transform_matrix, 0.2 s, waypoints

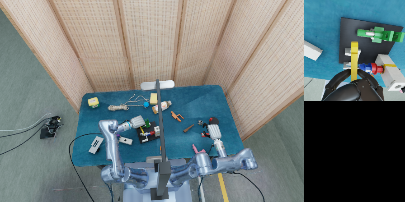R 320 -365 194, 36 72 -60, 86 0 52, 23, tips -30 100 109, -51 117 133, -52 87 95, -55 85 65, -70 83 53. L 404 107 113, -23 -19 -95, 40 -91 9, 9, tips 18 102 108, 43 107 133, 38 76 82, 48 74 63, 62 70 51. Camera -181 36 1406, 54 -2 -84, -6 -100 -1
right matrix: -0.372 0.855 0.360 0.320 0.698 0.003 0.716 -0.365 0.611 0.518 -0.598 0.194; gripper: 0.023; thumb: -0.030 0.100 0.109; index: -0.051 0.117 0.133; middle: -0.052 0.087 0.095; ring: -0.055 0.085 0.065; little: -0.070 0.083 0.053
left matrix: 0.887 0.400 -0.229 0.404 0.362 -0.912 -0.192 0.107 -0.286 0.087 -0.954 0.113; gripper: 0.009; thumb: 0.018 0.102 0.108; index: 0.043 0.107 0.133; middle: 0.038 0.076 0.082; ring: 0.048 0.074 0.063; little: 0.062 0.070 0.051

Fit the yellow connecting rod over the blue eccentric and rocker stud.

right gripper: 0.029
left matrix: 0.921 0.337 -0.196 0.396 0.318 -0.940 -0.122 0.114 -0.226 0.050 -0.973 0.091; gripper: 0.000; thumb: 0.018 0.102 0.109
